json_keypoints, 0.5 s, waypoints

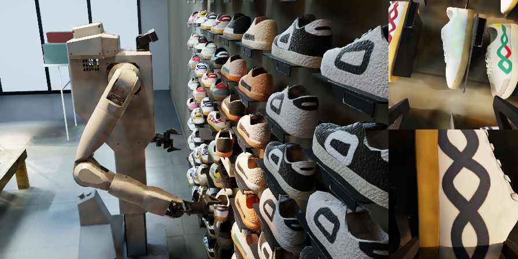R 410 -364 32, 98 15 -15, 17 -7 98, 66. L 282 122 186, 80 -60 4, -6 -15 -99, 89. Camera 70 -1746 949, 15 93 -34, 99 -16 0
{"right": {"points": [292.4, -381.5, 50.7, 402.5, -360.9, -10.0, 416.7, -366.5, 74.4]}, "left": {"points": [186.0, 193.8, 180.7, 278.4, 113.3, 132.3, 285.0, 129.9, 239.8]}}

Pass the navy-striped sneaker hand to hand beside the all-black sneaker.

{"right": {"points": [289.0, -382.2, 49.7, 397.0, -360.9, -21.5, 415.2, -368.0, 82.6]}, "left": {"points": [185.9, 193.8, 180.7, 278.1, 113.1, 131.6, 284.9, 129.9, 240.1]}}
